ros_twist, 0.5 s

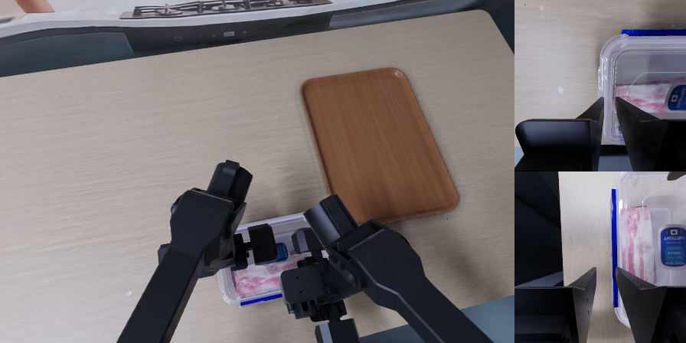R 225 -96 86, -1 36 -93, 100 -5 -2, 23. L 312 29 83, -2 -1 -100, -3 -100 1, 12. Camera 153 8 779, 42 -11 -90, -24 -97 1

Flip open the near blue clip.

right_twist: {linear: {x: -0.018, y: 0.000, z: -0.004}, angular: {x: 0.00, y: -0.01, z: 0.00}}
right_gripper: {position: 0.024}
left_twist: {linear: {x: 0.000, y: 0.001, z: 0.000}, angular: {x: 0.00, y: 0.00, z: 0.00}}
left_gripper: {position: 0.000}
